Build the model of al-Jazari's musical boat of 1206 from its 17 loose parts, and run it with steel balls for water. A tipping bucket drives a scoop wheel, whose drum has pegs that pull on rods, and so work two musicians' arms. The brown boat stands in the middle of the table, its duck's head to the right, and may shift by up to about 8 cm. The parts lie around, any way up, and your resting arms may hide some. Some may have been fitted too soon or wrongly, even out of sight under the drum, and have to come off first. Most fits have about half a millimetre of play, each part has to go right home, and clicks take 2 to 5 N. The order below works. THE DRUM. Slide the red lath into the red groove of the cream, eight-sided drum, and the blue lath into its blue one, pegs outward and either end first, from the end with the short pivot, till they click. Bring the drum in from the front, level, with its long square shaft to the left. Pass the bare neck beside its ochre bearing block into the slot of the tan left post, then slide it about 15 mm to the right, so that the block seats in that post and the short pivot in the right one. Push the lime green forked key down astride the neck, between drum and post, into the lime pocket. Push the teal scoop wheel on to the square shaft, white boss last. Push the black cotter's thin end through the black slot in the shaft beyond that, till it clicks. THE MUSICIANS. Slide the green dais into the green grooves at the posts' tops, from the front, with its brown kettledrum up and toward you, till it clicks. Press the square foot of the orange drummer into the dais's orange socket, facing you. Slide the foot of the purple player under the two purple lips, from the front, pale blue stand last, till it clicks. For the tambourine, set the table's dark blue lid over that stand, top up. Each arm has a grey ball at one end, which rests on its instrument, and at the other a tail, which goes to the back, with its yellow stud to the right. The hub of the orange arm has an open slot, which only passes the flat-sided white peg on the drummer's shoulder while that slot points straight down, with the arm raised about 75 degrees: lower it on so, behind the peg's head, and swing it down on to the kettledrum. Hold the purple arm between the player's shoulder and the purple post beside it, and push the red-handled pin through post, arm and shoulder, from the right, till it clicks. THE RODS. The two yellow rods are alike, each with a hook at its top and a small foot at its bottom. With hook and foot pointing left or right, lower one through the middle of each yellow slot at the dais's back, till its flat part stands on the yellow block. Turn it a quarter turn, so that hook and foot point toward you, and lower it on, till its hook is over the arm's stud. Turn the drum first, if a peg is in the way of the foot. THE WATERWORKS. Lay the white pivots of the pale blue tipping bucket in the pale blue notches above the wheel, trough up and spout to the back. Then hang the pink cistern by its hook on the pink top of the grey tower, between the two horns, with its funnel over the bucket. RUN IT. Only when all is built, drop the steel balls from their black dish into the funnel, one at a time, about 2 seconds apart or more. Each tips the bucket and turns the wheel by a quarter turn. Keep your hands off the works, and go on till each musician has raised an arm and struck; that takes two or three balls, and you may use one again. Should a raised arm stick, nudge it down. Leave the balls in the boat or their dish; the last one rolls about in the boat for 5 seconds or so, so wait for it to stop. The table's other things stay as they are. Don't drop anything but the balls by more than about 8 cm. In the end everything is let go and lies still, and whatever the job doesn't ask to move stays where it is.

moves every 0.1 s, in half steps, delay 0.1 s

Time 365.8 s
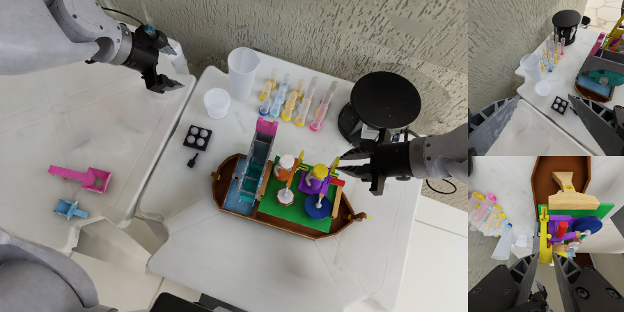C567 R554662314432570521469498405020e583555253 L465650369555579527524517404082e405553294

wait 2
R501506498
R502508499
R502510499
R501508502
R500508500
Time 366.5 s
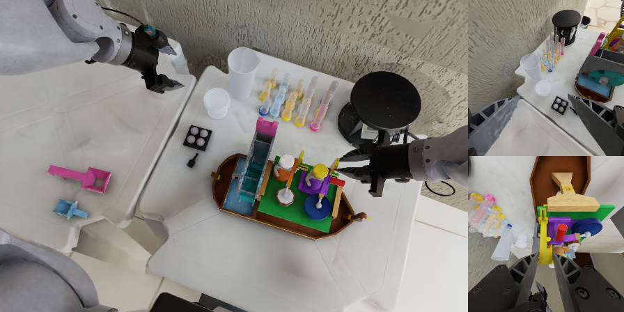C567 R554664314432570521468498405020e584556253 L465650369555579527524517404082e405553294

R500510500
R500510500
R500510500
R498510501
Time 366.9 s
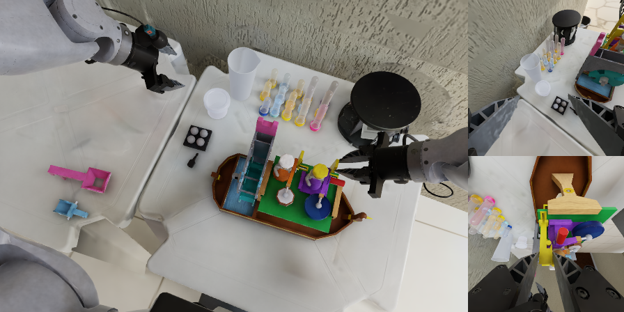C567 R554666314432570521468498405020e584558254 L465650369555579527524517404082e405553294

R498510501
R500506500
hold
hold
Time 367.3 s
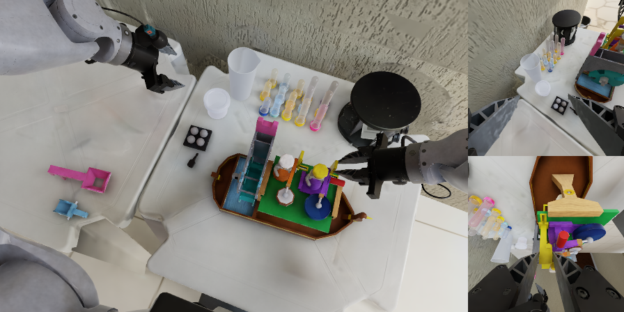C567 R554667313432570521468498405020e584559254 L465650369555579527524517404082e405553294

hold
R498502501499498498514
R498500501499498498509
R500500500500500500506
hold
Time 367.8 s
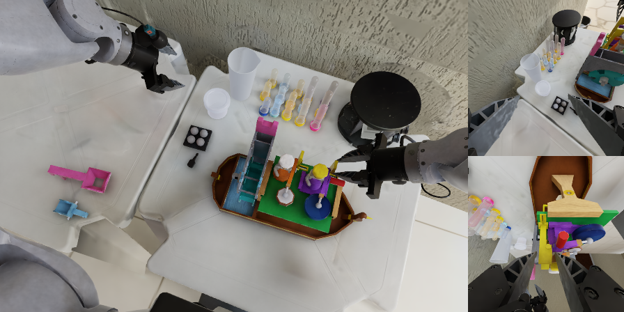C567 R554667313432571521469498405029e584558255 L465650369555579527524517404082e405553294

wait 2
R514486496
R527472493
R535464493
R533464493
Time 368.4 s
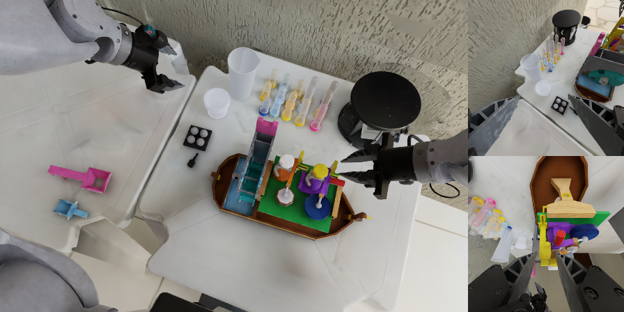C567 R557664312432571520469497405029e585557253 L465650369555579527524517404082e405553294

R526474495492512502500 L500528484489492505500
R516482500484524502500 L500554469480482509500
R508490498488518501500 L503546470484486508500
R505492497488516503540 L504544468484488508460
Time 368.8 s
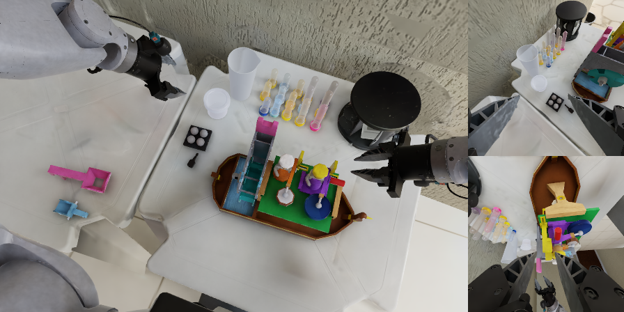C567 R561660311434572522460491409029e586554249 L465656365550583525531510406082e406553295

R510492497483524505540 L503554464480482509460
R508494498486520504540 L504546466484486508468
R508492498488518503521 L501546465486486510487
R509492496485524504509 L502554460482480511500
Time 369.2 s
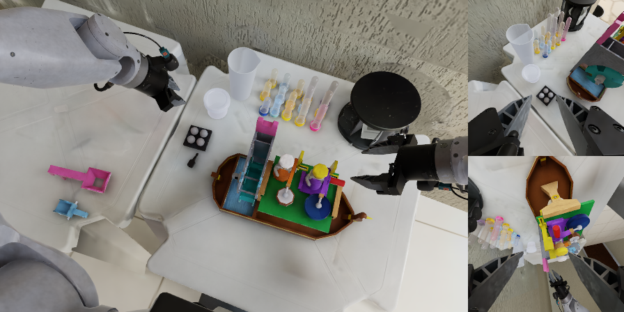C567 R563658311435572524449482416074e586552248 L465665360543588520541501409040e409554297

R508494498486520504500 L503546462484486508500e505518513
R508494498486520504500 L503546464486486510500e505522513
R510494499483524505500 L503554462485478512500
R508494498488518503500 L503548462486484510500
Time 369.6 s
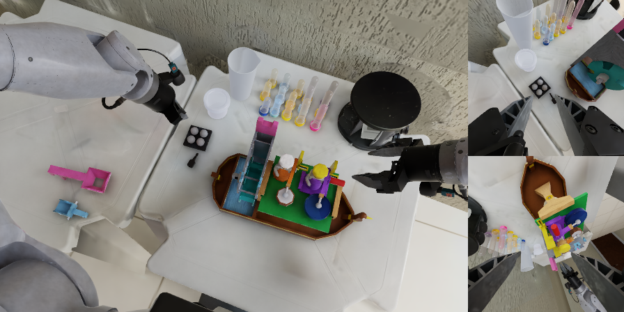C567 R565657311438574526436471429082e586550246 L465675352532593516555495417036e411558300

R508494498489520505500 L504548466488486509500
R510494499483526506500 L501556463485480514500
R510496499486520504500 L502546467487484512500
R510496499488520503500 L503546472488484511500
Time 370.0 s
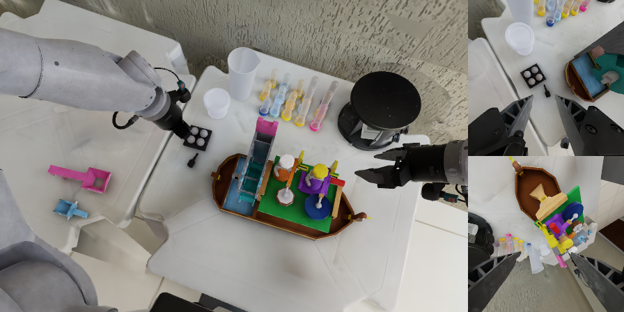C567 R567656311439574528427462444082e587549245 L465686345523597510566492426036e416562304

R512496499485526506500 L501558471487478514500
R508496498489518505500 L501546473490486511500
R510496499489520505500 L500548477491484513500e522538515
R513496501483528506500 L501560479488474518500e532550519
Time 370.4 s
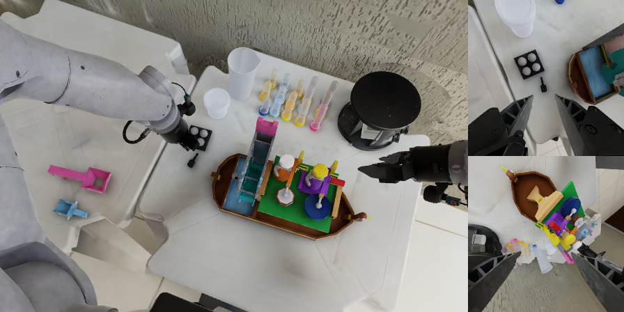C567 R569655311441575531421455459082e587548243 L464695340513599505577493436036e421568308

R510496499488518503500 L503546481490484511500
R510496499489520505500 L503548487490486511500
R512496499484530508500 L499562490490474517500
R516496498482532509500 L502544491493486512500
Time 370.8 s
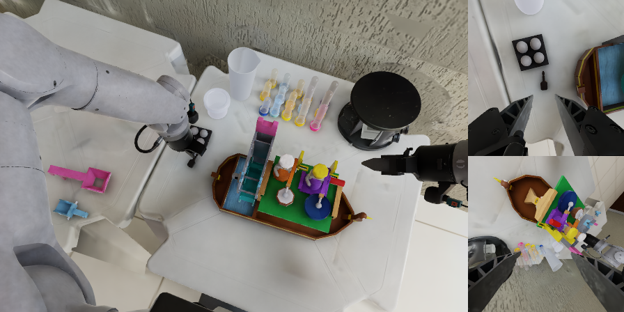C567 R571655311444576533417448479082e587547242 L464705338503600500587497450036e427575311

R516496500482532509500 L502516493
R517496502484532508500
R517496502484532508500
R518498499482532509500
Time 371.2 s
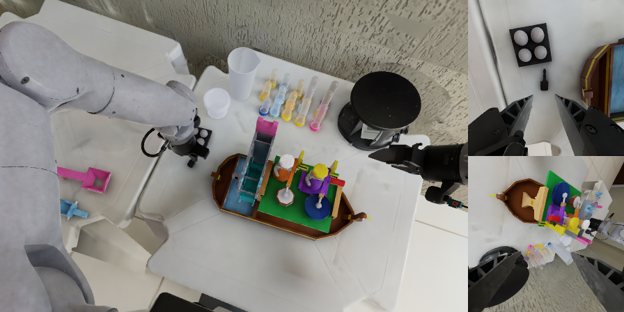C567 R574654312447577536419442503082e587546241 L464709337499600497589499453036e431579312

R518498499484532508500
R519498501484532508500
R516496500484532510500
R517498502484532510500
